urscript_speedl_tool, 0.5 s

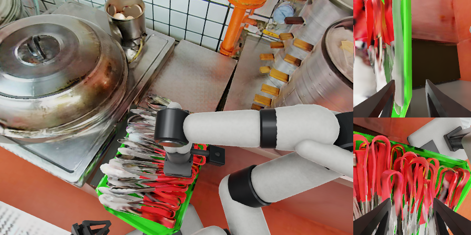R 54 589 184, 15 99 -2, -11 0 -99, 51. L -162 752 35, 76 45 47, -24 86 -44, 36. Base. Camera 764, 6 87 49, 100 -7 0

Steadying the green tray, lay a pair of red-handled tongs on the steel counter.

speedl(in_tool([-0.007, 0.018, 0.008, -0.04, 0.01, -0.03]), a=5) # right
rq_move(108) # right
speedl(in_tool([0.012, -0.002, 0.015, 0.01, 0.02, -0.02]), a=5) # left
rq_move(154) # left
set_base([0.000, 0.000, 0.000])
